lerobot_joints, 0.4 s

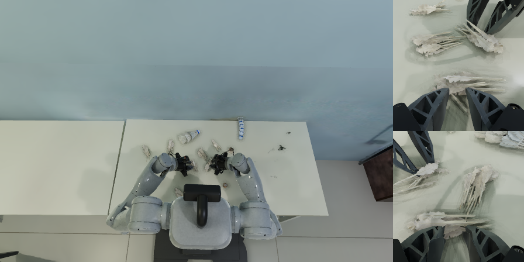R joints -92 -65 76 -111 -19 40 63, 363 -66 15, 27 59 -76, 91 -42 0, 25. L joints 91 -54 -67 -113 5 42 -50, 350 59 14, 27 -59 -76, -91 -41 0, 21. Camera -116 15 1334, 47 1 -88, 4 -100 1
{"right_j1.pos": -92.3, "right_j2.pos": -64.7, "right_j3.pos": 75.7, "right_j4.pos": -111.0, "right_j5.pos": -18.7, "right_j6.pos": 40.1, "right_j7.pos": 62.6, "right_grip.pos": 31, "left_j1.pos": 90.6, "left_j2.pos": -54.3, "left_j3.pos": -66.6, "left_j4.pos": -112.7, "left_j5.pos": 4.8, "left_j6.pos": 41.8, "left_j7.pos": -50.3, "left_grip.pos": 26}

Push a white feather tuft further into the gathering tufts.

{"right_j1.pos": -89.9, "right_j2.pos": -68.0, "right_j3.pos": 74.2, "right_j4.pos": -109.2, "right_j5.pos": -21.9, "right_j6.pos": 41.0, "right_j7.pos": 63.4, "right_grip.pos": 31, "left_j1.pos": 87.0, "left_j2.pos": -57.3, "left_j3.pos": -63.5, "left_j4.pos": -110.8, "left_j5.pos": 6.3, "left_j6.pos": 43.9, "left_j7.pos": -49.9, "left_grip.pos": 26}
